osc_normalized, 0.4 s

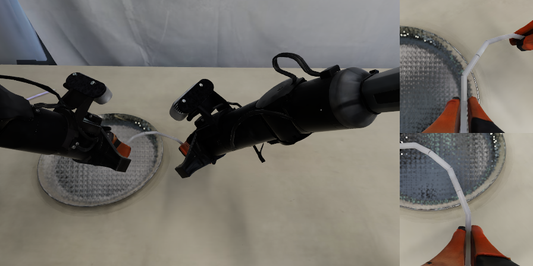R 318 17 93, 36 59 -72, 84 -54 -1, 4. L 296 131 112, 46 -44 -77, -60 -80 10, 4. Camera -18 -4 470, 71 -1 -71, 0 -100 1

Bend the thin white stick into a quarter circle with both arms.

[0.002, -0.002, -0.002, -0.003, -0.002, -0.003, 1.00, -0.002, 0.002, -0.001, 0.003, 0.000, -0.002, 1.00]
